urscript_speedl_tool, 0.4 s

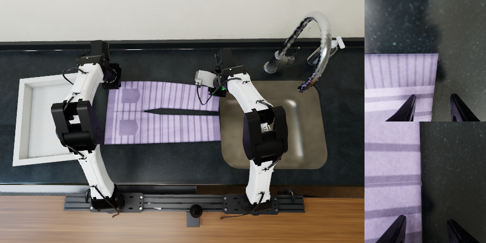R 104 883 383, -23 94 25, 14 -22 96, 33. L -306 889 410, 1 98 22, 2 -22 98, 34. Camera 915, -3 97 24, 100 3 0

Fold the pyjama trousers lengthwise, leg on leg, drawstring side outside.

speedl(in_tool([0.000, 0.001, 0.000, 0.00, -0.01, 0.00]), a=5) # right
rq_move(168) # right
speedl(in_tool([-0.001, 0.001, -0.001, 0.00, 0.00, 0.00]), a=5) # left
rq_move(168) # left
